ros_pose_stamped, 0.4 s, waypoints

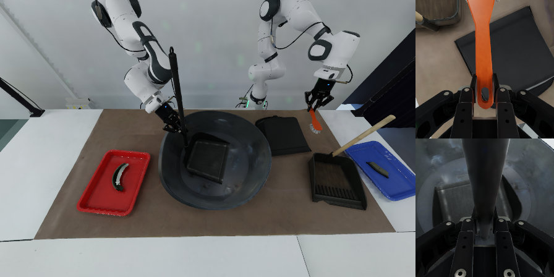R 509 -124 211, 40 65 -65, 86 -52 0, 21. L 380 559 237, 31 -7 -95, -30 -95 -3, 24. Camera 977 -40 803, -58 4 -81, 3 100 3
right_pose: {position: {x: 0.5089, y: -0.1243, z: 0.2107}, orientation: {x: -0.791, y: -0.446, z: -0.366, w: 0.205}}
right_gripper: {position: 0.0214}
left_pose: {position: {x: 0.3798, y: 0.5590, z: 0.2368}, orientation: {x: 0.975, y: -0.150, z: 0.161, w: 0.011}}
left_gripper: {position: 0.0237}

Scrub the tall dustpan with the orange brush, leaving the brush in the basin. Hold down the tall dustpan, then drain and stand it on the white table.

right_pose: {position: {x: 0.5088, y: -0.1242, z: 0.2078}, orientation: {x: -0.791, y: -0.447, z: -0.364, w: 0.205}}
right_gripper: {position: 0.0000}
left_pose: {position: {x: 0.3938, y: 0.4952, z: 0.2508}, orientation: {x: 0.963, y: -0.223, z: 0.148, w: 0.029}}
left_gripper: {position: 0.0000}
